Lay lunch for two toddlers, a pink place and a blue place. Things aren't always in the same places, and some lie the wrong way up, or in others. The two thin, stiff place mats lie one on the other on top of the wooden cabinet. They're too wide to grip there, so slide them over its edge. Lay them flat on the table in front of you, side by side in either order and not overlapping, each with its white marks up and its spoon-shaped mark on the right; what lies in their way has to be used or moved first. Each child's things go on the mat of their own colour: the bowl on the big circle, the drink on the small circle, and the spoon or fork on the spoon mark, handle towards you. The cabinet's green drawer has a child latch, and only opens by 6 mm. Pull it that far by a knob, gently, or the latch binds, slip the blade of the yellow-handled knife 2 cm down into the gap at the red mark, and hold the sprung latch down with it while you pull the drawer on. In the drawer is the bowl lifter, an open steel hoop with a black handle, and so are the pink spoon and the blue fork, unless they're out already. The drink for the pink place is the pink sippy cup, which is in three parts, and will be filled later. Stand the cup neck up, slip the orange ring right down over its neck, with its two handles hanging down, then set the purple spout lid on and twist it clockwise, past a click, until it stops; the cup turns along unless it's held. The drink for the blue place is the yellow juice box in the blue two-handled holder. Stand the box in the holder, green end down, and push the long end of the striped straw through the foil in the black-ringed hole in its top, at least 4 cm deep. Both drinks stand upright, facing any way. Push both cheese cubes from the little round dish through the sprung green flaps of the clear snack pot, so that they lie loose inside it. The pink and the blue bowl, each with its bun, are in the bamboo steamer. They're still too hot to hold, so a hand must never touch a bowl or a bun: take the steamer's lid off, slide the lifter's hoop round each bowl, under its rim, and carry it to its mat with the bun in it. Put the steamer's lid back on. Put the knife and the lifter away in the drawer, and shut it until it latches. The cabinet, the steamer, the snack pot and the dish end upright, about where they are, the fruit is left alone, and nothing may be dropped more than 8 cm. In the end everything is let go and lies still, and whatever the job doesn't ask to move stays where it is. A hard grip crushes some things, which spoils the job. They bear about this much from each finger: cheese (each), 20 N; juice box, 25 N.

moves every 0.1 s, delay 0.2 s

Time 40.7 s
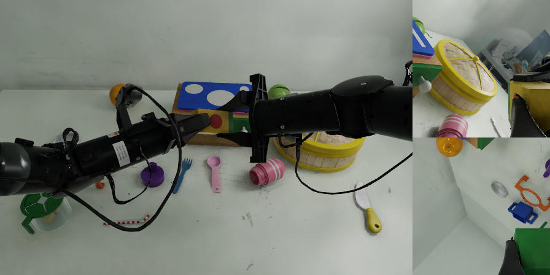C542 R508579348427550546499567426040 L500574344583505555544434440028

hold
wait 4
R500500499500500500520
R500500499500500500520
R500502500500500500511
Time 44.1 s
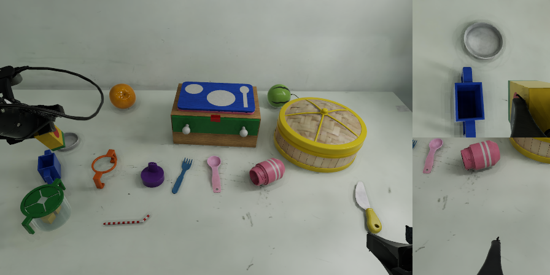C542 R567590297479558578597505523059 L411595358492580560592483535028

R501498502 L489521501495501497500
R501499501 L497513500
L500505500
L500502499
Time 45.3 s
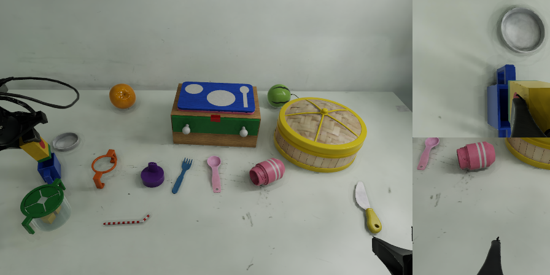C542 R568589297480557580597501524059 L405602358496585553591481537028

hold
hold
L500503499499500501500
L501505498
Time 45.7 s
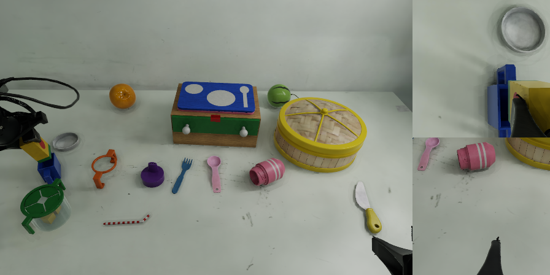C542 R568589297479557580597501524059 L405602358496585553591482537028

L501506498498501501500
L502506499
L501505499499501502500
L501505498
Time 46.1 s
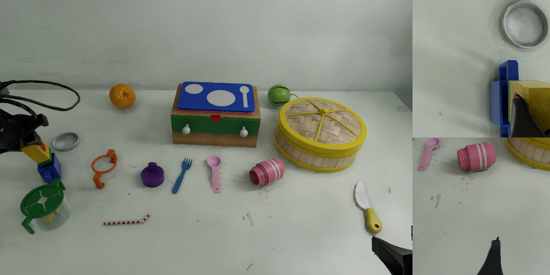C542 R568589297479557580597501524059 L405604358496586552591482537028

L500504498
L499503497
L499503498
L499503498500501502500
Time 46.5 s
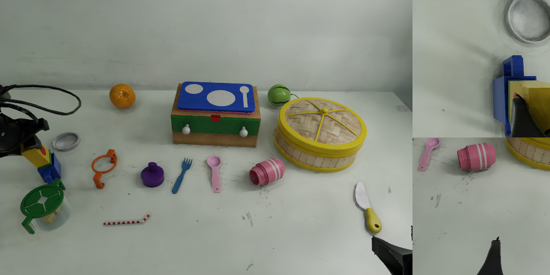C542 R568589298479557580597502524059 L405606356495586551591483537028

L500502499
L500503500499501502500
L501504501497501503500
L501505502496501504500
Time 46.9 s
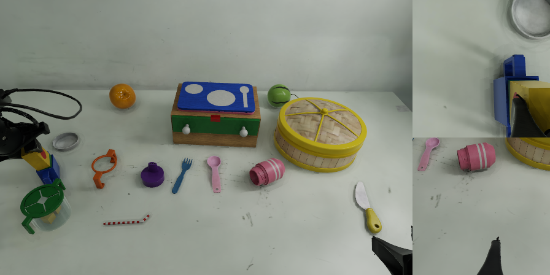C542 R568589297479557580597501524059 L405607355495586550591483538028

L501504503494501505500
L503504504492501505500
L504504505490501505500
L503504504490500505500
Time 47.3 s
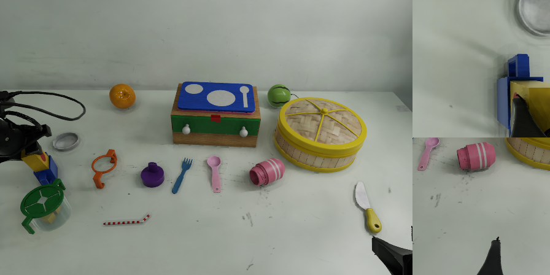C542 R568589297479557580597501524059 L404609356491589545592490538028

L503504504490500505500
L503502505491500506500
L502503504495500504500
L501503503498500503500
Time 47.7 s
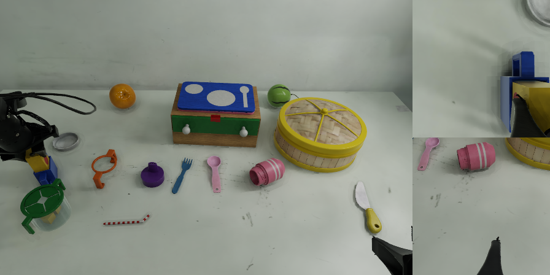C542 R568589297479557580597501524059 L405612357487593534592498538028

L501502503
L501503503
L501505503
L501505503
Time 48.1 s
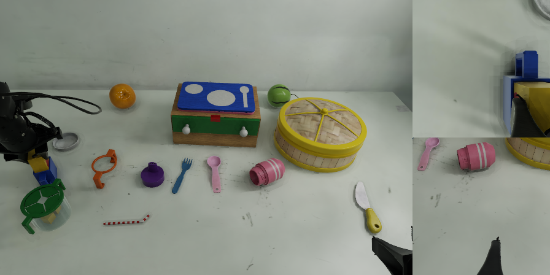C542 R568589297479557580597501524059 L405614357486594532592501539028

L502506503
L502507502
L502506502
L502503502
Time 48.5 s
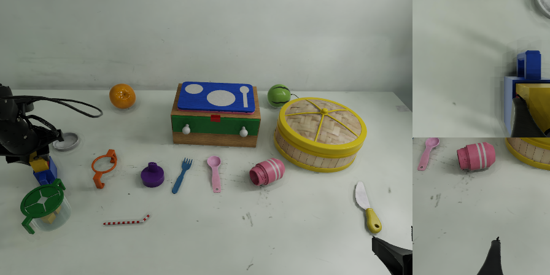C542 R568589297479557580597501524059 L405616357486594532592501539028

L502502502
L502502501
L502502501
L502502501
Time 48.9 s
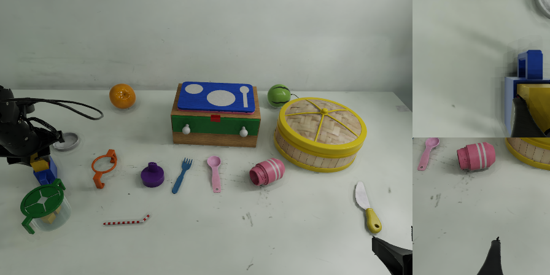C542 R568589297479557580597501524059 L405616357486593533592501539028

L502502501
L502502501
L502501500
hold
hold
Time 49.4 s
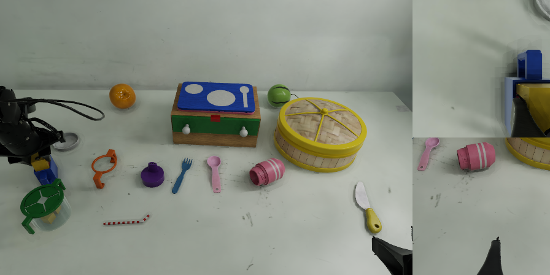C542 R568589297479557580597501524059 L405616358485593533592501539028

hold
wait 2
R484503504492492494495 L500501499499501500520
R468507508484484488495 L500501499499500500520
R453508513480478484492 L503481492500500500510
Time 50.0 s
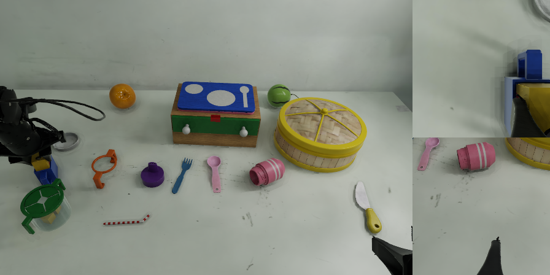C542 R567590297479559578597501526057 L405617358485593533592502538037

R446508515480475483492 L505460485
R438510516480474484492 L515451469505505500500
R432512517481473484492 L524451456510510500500
R427513518483472487492 L534464443515516500500
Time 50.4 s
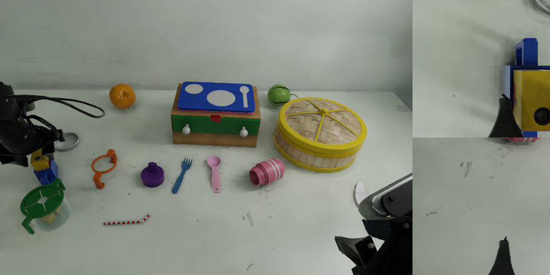C542 R551593302475580555585491551046 L407609353485593533593502538047

R425514519485472489492 L539473439520520500500
R423516518487473493492 L542476438523521501500
R422514518489474496494 L542476438524522501500
R422514518491474499500 L542476438525522501500
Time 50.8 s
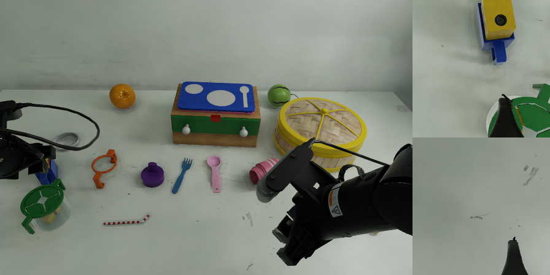C542 R527599308475592531563491577034 L420600330494586550598497518047

R423514518492475501500 L542476437525522501500
R423514518494475503500 L540478441523520501500
R423513518495475505500 L537480445521519501500
R422513518497474508500 L530485456515515500500
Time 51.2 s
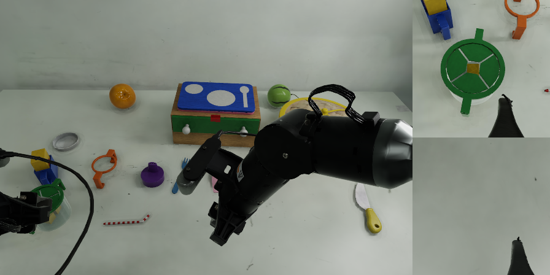C542 R501604315470594514539499592031 L434593308509570571600497491047

R422513518499474510500 L524489466511512500500
R429512515501476511500 L514493481506507500500
R435510513502478512500 L507495492503503499500
R450507509502483511500 L502496498
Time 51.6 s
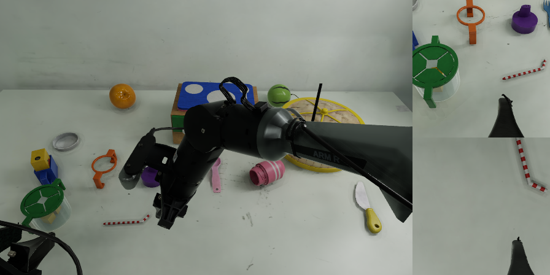C542 R476610322459591503511502599031 L443590296519559579597500476047

R461504507501487509500 L500496500
R476501503500492506500 L500497500
R487499500500496503500 L500497500
R494498498 L500497500
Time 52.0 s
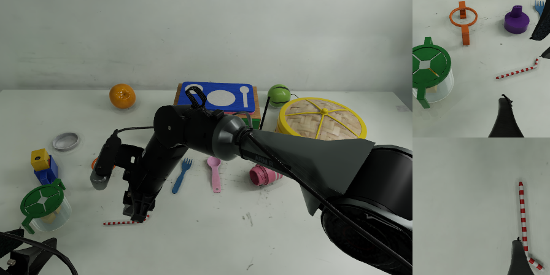C542 R464613325452587498496501600031 L443590296520558579597500475047

R496498498 L500497500
R496498499 L500498500
R496498499 L500498501
R497498499 L500498501
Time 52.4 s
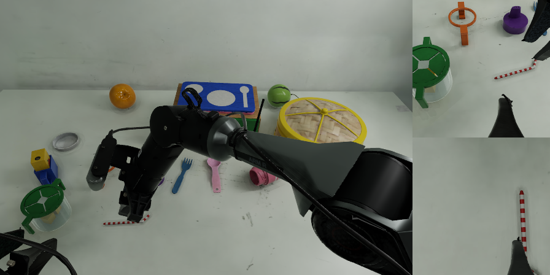C542 R462613325451587497494500600031 L443589295521558579597499475047

R498499499
hold
hold
hold
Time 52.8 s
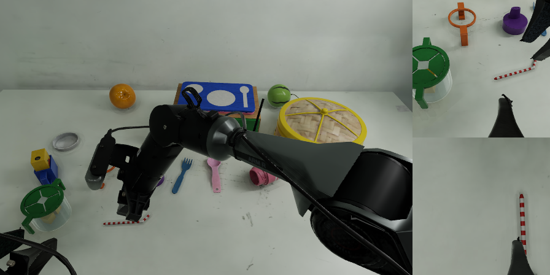C542 R462613325450586497494500600031 L444589295521558579597499475047

hold
R491514501
R481528502
R478534501
R479532500
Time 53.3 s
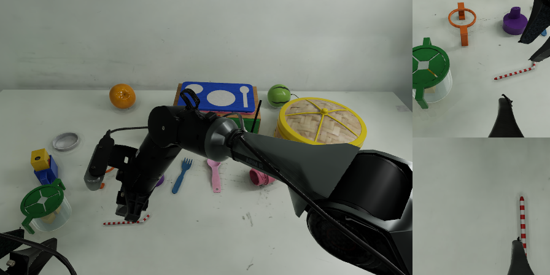C542 R459616325450587496493501600031 L444589295521558579597499475047

R484524502
R486518504
R491514505
R494512504
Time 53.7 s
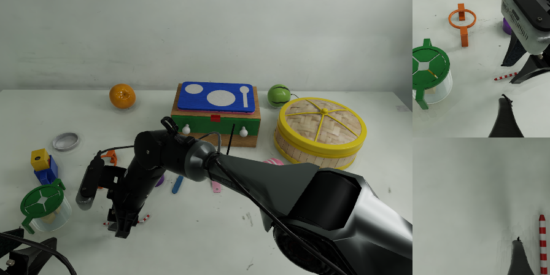C542 R454627324451587494492502600031 L444589295521558579597499475047

R497507504
R498502503
R499501503
R499502502
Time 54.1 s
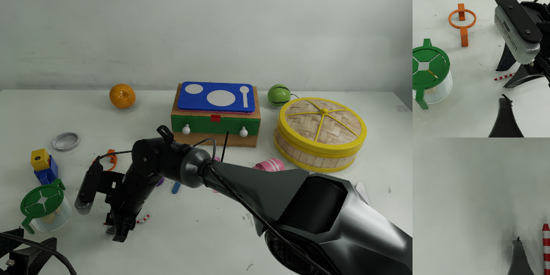C542 R453629325451587495493501600031 L444589295521558579597499475047

R499502502
R499502502
R500502502
hold
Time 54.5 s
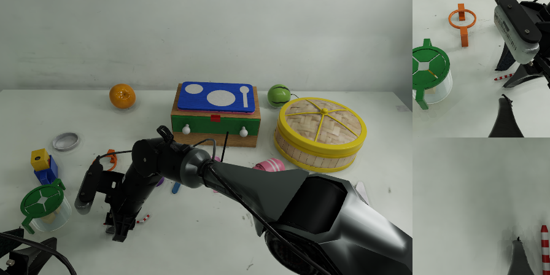C542 R452629325450587496493501600031 L444589295521558579597499475047

hold
hold
hold
hold
